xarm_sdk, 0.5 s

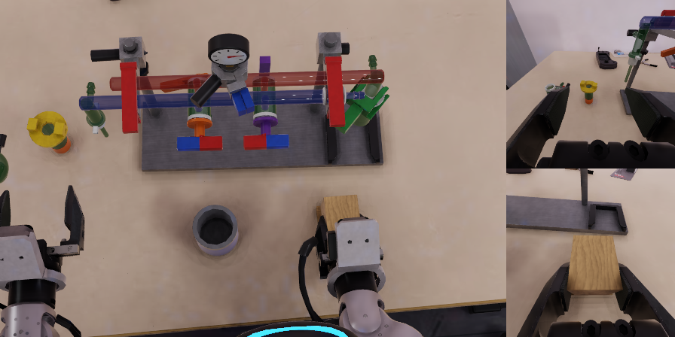R 262 -100 34, 86 2 -50, 2 -100 1, 44. L 288 264 160, 99 2 -16, 2 -100 1, 71. Camera 82 29 927, 28 -2 -96, -6 -100 0
right.set_servo_cartesian([262.5, -100.3, 33.6, 179.3, -59.8, 2.0])
right.set_gripper_position(457)
left.set_servo_cartesian([287.5, 263.9, 160.0, 177.0, -80.7, 3.9])
left.set_gripper_position(737)

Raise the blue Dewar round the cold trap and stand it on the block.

right.set_servo_cartesian([262.1, -98.9, 33.9, 179.8, -59.9, 1.6])
right.set_gripper_position(595)
left.set_servo_cartesian([287.5, 264.0, 159.9, 177.2, -80.7, 3.8])
left.set_gripper_position(734)
